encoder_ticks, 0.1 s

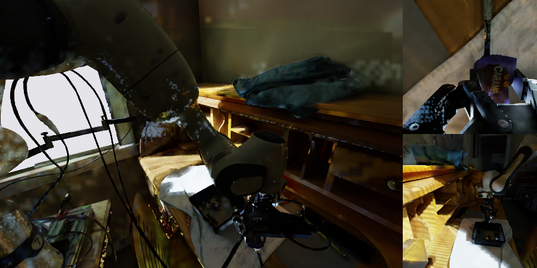R joints -21 37 9 -111 -9 147 -73, 599 -123 38, -1 2 -100, -92 39 1, 43. Camera 361 -382 532, 30 87 -39, 94 -35 -6
1805,2465,2156,785,1951,3717,1219,43

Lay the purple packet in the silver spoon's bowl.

1816,2488,2143,804,1933,3730,1222,3
